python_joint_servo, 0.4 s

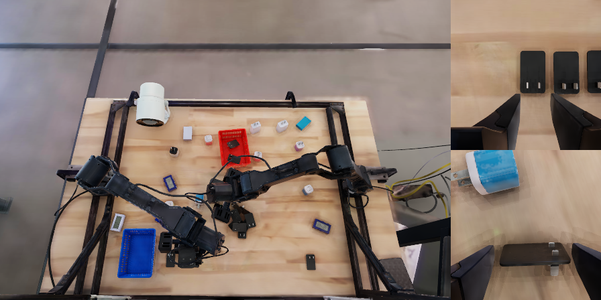R joints 9 126 87 -29 10 25, -38 26 21, 13 39 -91, 95 -32 0, 62. L joints -27 117 88 -54 14 62, -225 116 69, -26 0 -96, 1 100 0, 23. Camera -302 15 1041, 41 -1 -91, 0 -100 1
right.servo_j([0.149, 2.197, 1.513, -0.514, 0.178, 0.430])
right.gripper.move(0.062)
left.servo_j([-0.476, 2.049, 1.533, -0.941, 0.242, 1.083])
left.gripper.move(0.023)

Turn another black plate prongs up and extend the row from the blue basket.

right.servo_j([0.146, 2.205, 1.511, -0.499, 0.178, 0.428])
right.gripper.move(0.043)
left.gripper.move(0.022)
